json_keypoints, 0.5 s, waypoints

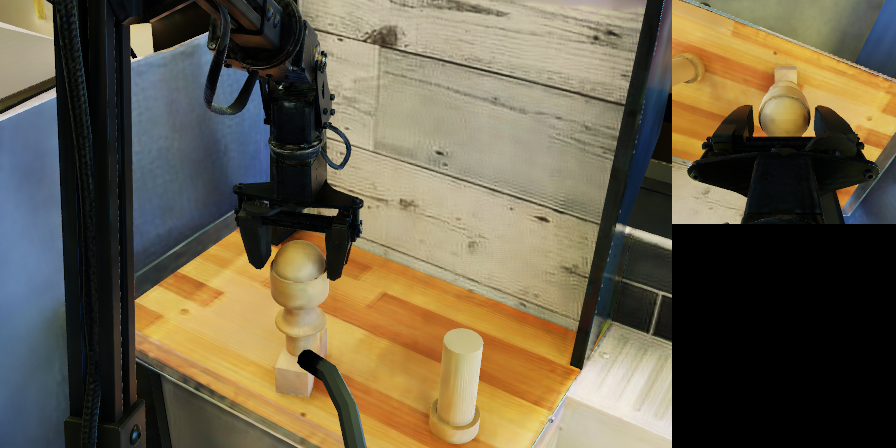R 291 130 128, -2 -3 -100, -37 93 -2, 55. Camera -125 -213 507, 67 50 -55, 59 -81 0
{"arm": {"points": [293.4, 133.6, 247.9, 304.3, 95.3, 128.6, 276.8, 165.3, 127.4]}}

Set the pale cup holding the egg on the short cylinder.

{"arm": {"points": [294.4, 132.2, 308.6, 308.4, 95.4, 189.0, 281.2, 166.4, 188.2]}}
